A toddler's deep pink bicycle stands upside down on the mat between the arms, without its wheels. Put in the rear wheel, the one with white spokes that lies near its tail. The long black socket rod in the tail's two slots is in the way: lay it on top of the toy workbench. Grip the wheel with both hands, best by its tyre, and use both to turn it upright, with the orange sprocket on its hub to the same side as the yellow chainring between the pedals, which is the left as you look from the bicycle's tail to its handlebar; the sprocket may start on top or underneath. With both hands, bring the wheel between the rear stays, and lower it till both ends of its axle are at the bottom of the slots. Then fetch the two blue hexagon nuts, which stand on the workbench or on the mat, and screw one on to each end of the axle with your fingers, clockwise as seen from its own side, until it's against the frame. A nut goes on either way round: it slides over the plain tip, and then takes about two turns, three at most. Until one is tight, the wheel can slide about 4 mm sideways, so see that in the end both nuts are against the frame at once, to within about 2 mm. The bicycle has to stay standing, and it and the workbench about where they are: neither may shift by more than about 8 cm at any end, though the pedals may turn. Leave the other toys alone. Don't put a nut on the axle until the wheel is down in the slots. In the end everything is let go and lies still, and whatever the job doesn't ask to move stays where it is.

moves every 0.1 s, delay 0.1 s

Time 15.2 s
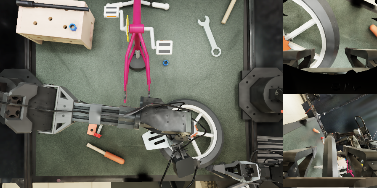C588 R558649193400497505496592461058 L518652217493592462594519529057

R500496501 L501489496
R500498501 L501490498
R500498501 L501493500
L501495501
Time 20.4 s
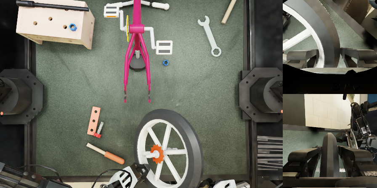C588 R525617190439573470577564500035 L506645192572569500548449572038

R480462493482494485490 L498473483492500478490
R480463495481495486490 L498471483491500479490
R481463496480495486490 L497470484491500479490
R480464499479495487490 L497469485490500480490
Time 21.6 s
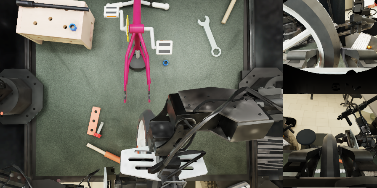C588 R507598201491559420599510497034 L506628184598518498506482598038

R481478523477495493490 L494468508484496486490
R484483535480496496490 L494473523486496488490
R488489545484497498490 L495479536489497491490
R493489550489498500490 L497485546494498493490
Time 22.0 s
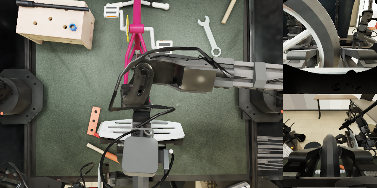C588 R501597212501540408600499501034 L504622189600505501498503600039

R497487550492500501490 L499486549497499495490
R499487542495500502490 L500488543500500496490
R500487534496500503490 L500488535500501497490
R499488518497500503490 L499491521
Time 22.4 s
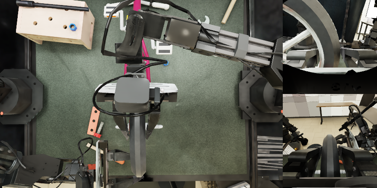C588 R499597229503532405600497502034 L503621205600503503496509600039

R499489506498500503490 L499490509502501497490
R499488499 L499490501502501497490
R499489497 L499491500502501497490
R499489497 L500491500502501497490
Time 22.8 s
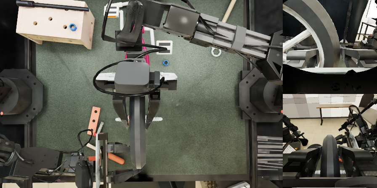C588 R499597233503531405600497502034 L503620209600503503496510599039

R500489497 L499491500502501497490
R499490497 L500492500
R499493498 L501495501
R500496498 L501498501
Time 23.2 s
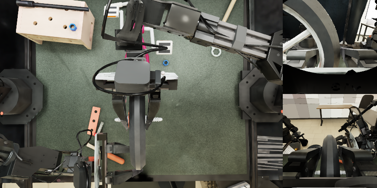C588 R499595233503530405600498503034 L503619209600501503497509600039

R499497498
R499497499
R500498499
hold
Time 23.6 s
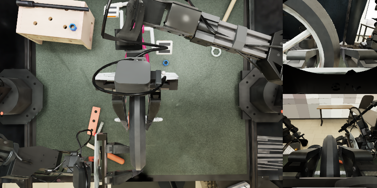C588 R499594233503530405600499503034 L503618209600500502498508600039

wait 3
R500499506 L500499505
R499499512499501501490 L499499510499500501490
R499498521498501501490 L498498519497500501490
R499500528497501501490 L498498526496500501490
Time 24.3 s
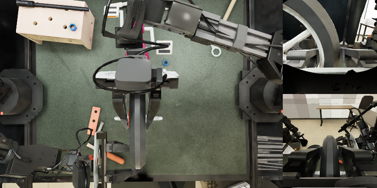C588 R499594234502530405600500502034 L503618210600500501499507600039

R498503534497501500490 L498501531496500502490
R498505535497501500490 L498502533496499503490
R498511531 L499509529497499502490
R498517526 L500517525497499502490
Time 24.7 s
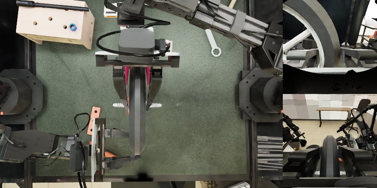C588 R499593244501527404600502501034 L502616219600501500500510600039

R498524518 L500524516
R498529510 L500528509
R498528505 L501528504
R498526504 L501526503
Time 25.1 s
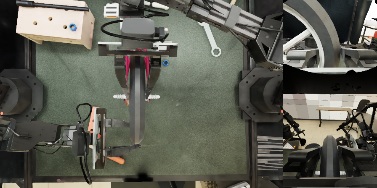C588 R499598249501527404600503502034 L502622224600500500500510599039

R498519503 L501520502
R498514504 L500513502
R498512502500500497490 L500512502498499502490
R498512502499500497490 L500511501498499502490
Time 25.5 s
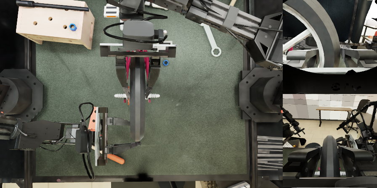C588 R499601249501527404600503502034 L502625225600500501499510600038

R498510501 L500510501497499503490
R499507500 L500507500497499502490
R500504500 L500504500
R500503500 L500503500
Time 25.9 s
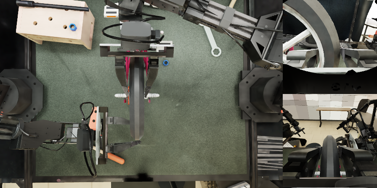C588 R498604250501526403600502502034 L502627225600502501499511599038

hold
hold
hold
R500499500500500500524 L500500500500500500520
R500499500500500500524 L500499500500500500520
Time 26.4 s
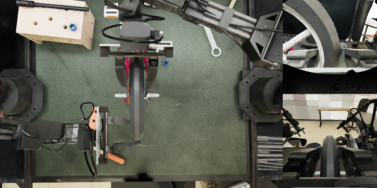C588 R498604250501526403600501502035 L502627225600502501498512599039

R501499500500500500521 L500499500500500500517
R502500500501499499505
hold
hold
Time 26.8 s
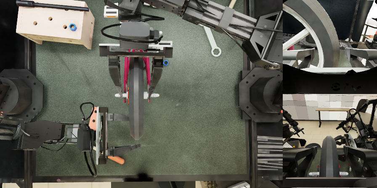C588 R498604250501526403600501501057 L502627225600502501498512599057

hold
R501491514 L482499501
R501482527501501501500 L465498502499499500500
R507478528510505508500 L459497512488491507500
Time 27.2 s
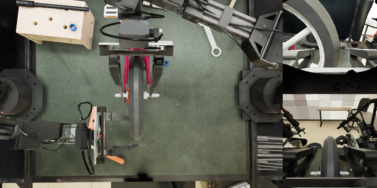C588 R498602252502527404600500502057 L499627225600502502498513599057

R512477524520508516500 L462498523478483514500
R520480514528508520479 L466503533470478518479
R525485507531507519479 L467508538468477520479
R530499507532505516487 L467511546468475519488
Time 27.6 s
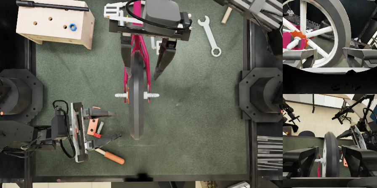C588 R502597260488547413598519496044 L486625233596519519475537589043

R533509508533503513500 L466511552468473518500
R536523508534500507500 L465511560470470517500
R538533506534499503500 L465510564471469516500
R539548503534497497500 L467508563474468515500
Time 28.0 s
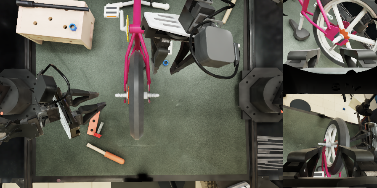C588 R512599264475572435594534502037 L475628249582545534444555562037

R539556503533495493500 L469505562476467515500
R537564504532494490500 L471504558478467517500
R535568506531493488500 L474503555479468518500
R531569512531490490500 L478502550479471520500
